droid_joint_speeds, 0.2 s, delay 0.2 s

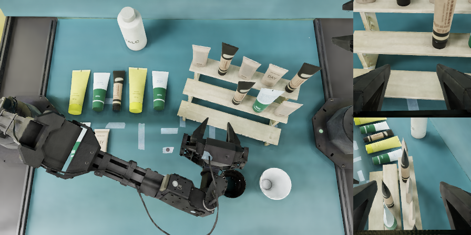R joints -24 -54 27 0 58 0, 90 -254 404, 33 80 -50, 92 -39 0, 62. L joints -23 49 -30 68 92 -110, -8 -82 133, 92 -19 -34, -21 -98 -2, 47. Camera -173 -2 778, 27 3 -96, 2 -100 -3

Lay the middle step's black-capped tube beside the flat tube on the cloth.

[0.00, 0.00, 0.00, 0.00, 0.00, 0.00, 0.00, 0.06, 0.27, -0.31, 0.31, 0.00, 0.13, 0.26]
